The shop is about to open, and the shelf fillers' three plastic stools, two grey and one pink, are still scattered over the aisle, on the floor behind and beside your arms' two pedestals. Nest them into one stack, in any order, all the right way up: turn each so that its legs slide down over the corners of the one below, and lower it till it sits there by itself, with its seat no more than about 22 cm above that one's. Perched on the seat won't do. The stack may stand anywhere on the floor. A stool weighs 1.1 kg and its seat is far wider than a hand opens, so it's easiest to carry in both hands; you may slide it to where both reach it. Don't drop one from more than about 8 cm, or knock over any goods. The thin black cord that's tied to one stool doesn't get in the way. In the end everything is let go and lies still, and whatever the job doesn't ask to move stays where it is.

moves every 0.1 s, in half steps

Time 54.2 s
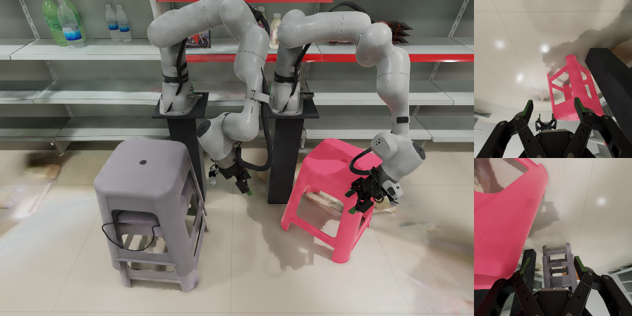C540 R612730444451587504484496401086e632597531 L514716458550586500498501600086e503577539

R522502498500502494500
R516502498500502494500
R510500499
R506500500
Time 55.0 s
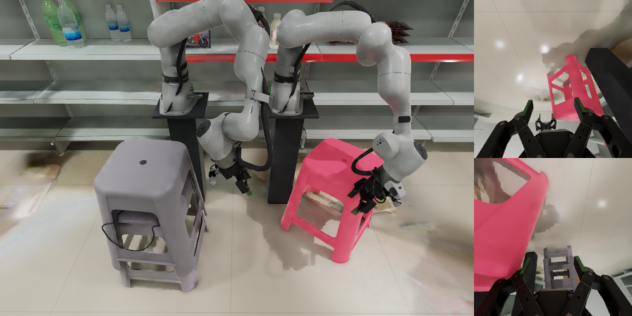C540 R615731443454588505483497401086e631596530 L514716458550586500498501600086e503577539

R496498501
R494498502
R494498502
R495482487
R493464473499500498500
R495430464498498494500
R499402463499494490500
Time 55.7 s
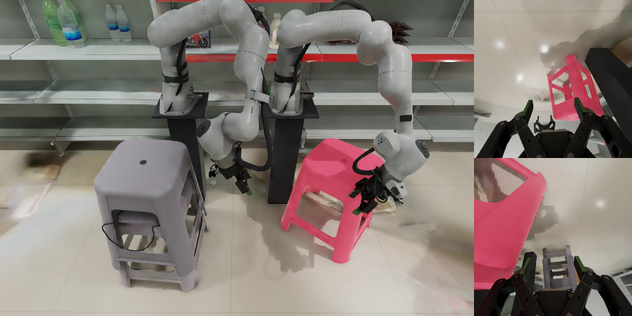C540 R615726439455589504483495402086e631592530 L514716458550586500498501600086e503577539

R504368482500486485500
R512344505502480483500
R519344542504476482500
R527352571504472484500
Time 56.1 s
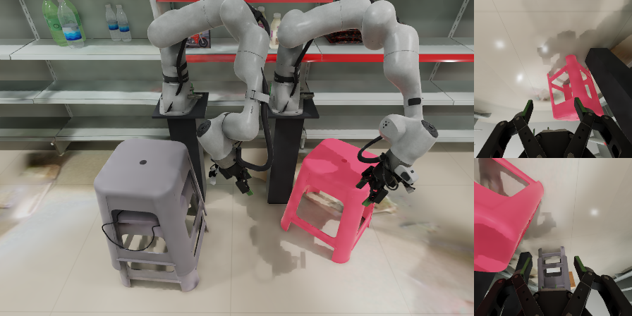C540 R618706436462592499491495401086e632577533 L514716458550586501498501600086e503577539

R537388608504466484500
R539418634505462486500e493362605
R544452660506460490500
R548474674506456490500
